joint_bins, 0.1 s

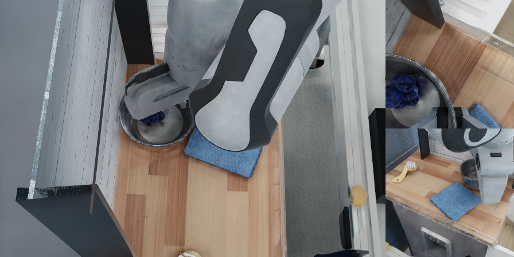R joints -17 22 9 -152 18 178 78, 408 -71 37, 9 6 -99, -86 -50 -10, 3. Camera 387 279 798, 2 -37 -93, -100 -5 0

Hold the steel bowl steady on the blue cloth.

126 126 129 128 126 125 123 0
